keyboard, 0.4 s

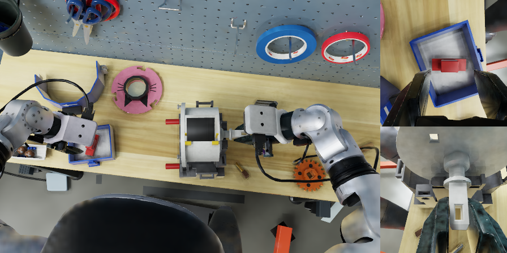R 99 673 141, -74 67 -2, 0 2 100, 14. L -237 737 145, 31 95 -7, -21 0 -98, 45. Camera 811, 0 97 23, 100 0 0

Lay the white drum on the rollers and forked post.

R> f4 s1 x14
